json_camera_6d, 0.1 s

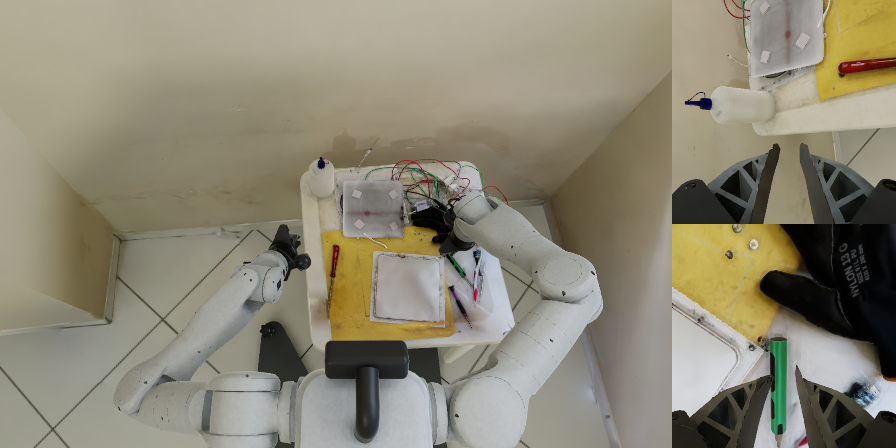R 353 79 1321, 1 40 92, 86 -48 20, 23. L -105 40 1191, 26 -35 90, -2 93 37, 21. Camera 1295, -1 -41 -91
{"right": {"position": [0.353, 0.079, 1.321], "rotation": [-0.516, -0.781, 0.352, 0.856, -0.477, 0.197], "gripper": 0.023}, "left": {"position": [-0.105, 0.040, 1.191], "rotation": [0.966, 0.113, -0.233, -0.019, 0.929, 0.368], "gripper": 0.021}}

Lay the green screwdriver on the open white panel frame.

{"right": {"position": [0.357, 0.094, 1.330], "rotation": [-0.516, -0.779, 0.357, 0.857, -0.476, 0.199], "gripper": 0.023}, "left": {"position": [-0.105, 0.040, 1.191], "rotation": [0.966, 0.113, -0.232, -0.020, 0.929, 0.370], "gripper": 0.022}}
